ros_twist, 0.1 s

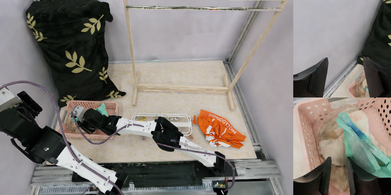R 232 362 79, 33 83 -45, 93 -36 1, 28. L 150 471 428, 75 66 0, 66 -75 0, 62. Camera -184 18 932, 56 0 -83, -3 -100 -2

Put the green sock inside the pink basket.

right_twist: {linear: {x: 0.000, y: 0.000, z: 0.000}, angular: {x: 0.00, y: 0.00, z: 0.00}}
right_gripper: {position: 0.030}
left_twist: {linear: {x: 0.000, y: 0.000, z: 0.000}, angular: {x: 0.00, y: 0.00, z: 0.00}}
left_gripper: {position: 0.062}
